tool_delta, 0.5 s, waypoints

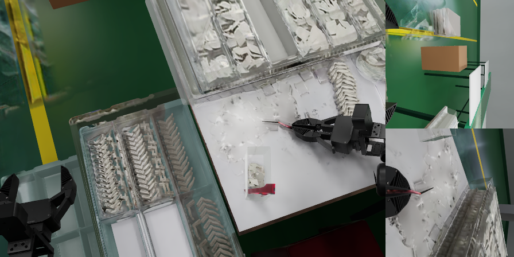R 279 949 410, -84 44 33, 37 0 93, 4. L -320 782 249, -16 28 95, 98 -2 17, 94. Camera 969, 0 92 40, 100 0 0

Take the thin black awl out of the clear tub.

R498501501500501501496
